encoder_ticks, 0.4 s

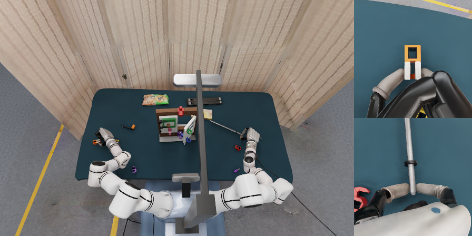R joints 8 -101 56 -79 139 -41 131, 454 -412 38, 39 32 -86, 81 -56 15, 9, tips 14 97 112, 5 112 147, -8 78 94, -25 82 77, -43 76 77. L joints -32 -95 -25 -63 -156 -65 286, 421 544 47, -10 49 -87, 98 20 1, 21, tips 18 95 116, 44 114 140, 34 75 79, 51 74 70, 61 80 51. Camera -129 49 1255, 51 -2 -86, -2 -100 0
2135,895,2689,1154,3625,1583,3541,9,14,97,112,5,112,147,-8,78,94,-25,82,77,-43,76,77,1687,968,1765,1330,268,1305,5297,21,18,95,116,44,114,140,34,75,79,51,74,70,61,80,51

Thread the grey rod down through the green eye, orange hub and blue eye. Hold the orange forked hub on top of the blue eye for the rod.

2111,907,2685,1129,3623,1582,3539,0,14,97,112,5,112,147,-8,78,94,-25,82,77,-43,76,77,1687,976,1761,1293,259,1277,5314,0,18,95,116,44,114,140,34,75,79,51,74,70,61,80,51
